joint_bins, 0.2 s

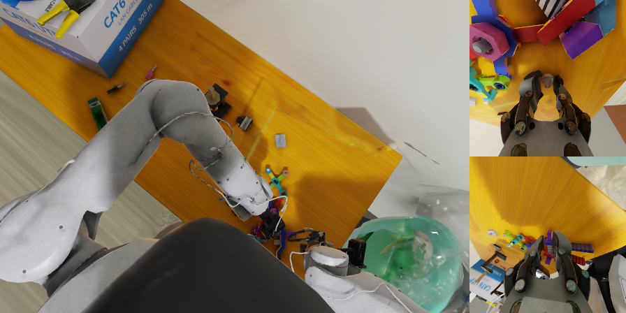R joints 20 -55 -56 -122 126 7 -44, 311 -156 88, 28 8 -96, -82 -50 -28, 16. L joints -4 -86 48 -93 15 -4 -41, 281 58 14, 0 1 -100, -98 19 0, 20. Camera 182 20 1039, 19 16 -97, 63 -78 0

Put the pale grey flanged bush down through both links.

133 142 116 120 91 120 149 48 114 139 123 110 126 127 130 18
